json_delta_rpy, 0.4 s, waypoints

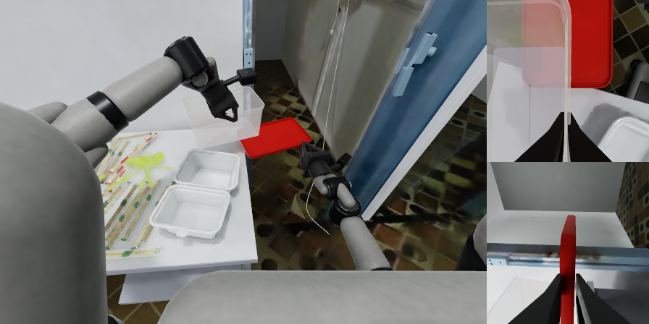R 599 -135 34, 97 23 7, 7 1 -100, 12. L 586 91 152, 23 -41 -88, -93 -35 -8, 2. Base. Camera 64 58 510, 70 1 -72, 1 -100 -1

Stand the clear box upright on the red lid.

{"right": {"position": {"x": -0.6, "y": 46.8, "z": 1.9}, "rotation": {"roll": 0.2, "pitch": -0.4, "yaw": 0.1}, "grip": 0.00}, "left": {"position": {"x": 0.0, "y": 0.0, "z": -0.1}, "grip": 0.00}}
